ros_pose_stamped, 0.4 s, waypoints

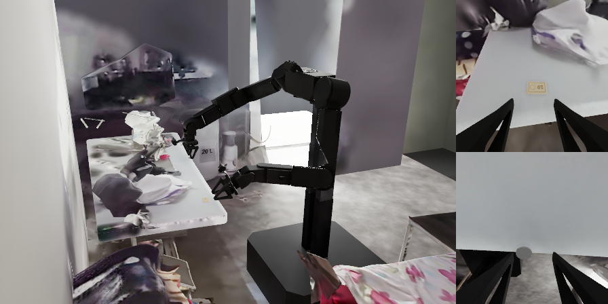R 474 -415 12, 0 -1 -100, 3 -100 1, 57. L 504 137 28, 85 -13 -51, -16 -99 0, 59. Camera 972 1636 798, -31 -89 -34, -94 33 0
right_pose: {position: {x: 0.4742, y: -0.4146, z: 0.0124}, orientation: {x: 1.000, y: 0.016, z: -0.002, w: 0.005}}
right_gripper: {position: 0.0568}
left_pose: {position: {x: 0.5044, y: 0.1365, z: 0.0275}, orientation: {x: 0.865, y: -0.069, z: 0.495, w: 0.037}}
left_gripper: {position: 0.0593}

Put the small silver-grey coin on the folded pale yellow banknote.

right_pose: {position: {x: 0.4770, y: -0.4041, z: 0.0085}, orientation: {x: 1.000, y: 0.026, z: 0.000, w: 0.000}}
right_gripper: {position: 0.0563}
left_pose: {position: {x: 0.5053, y: 0.1325, z: 0.0407}, orientation: {x: 0.858, y: -0.071, z: 0.507, w: 0.042}}
left_gripper: {position: 0.0602}
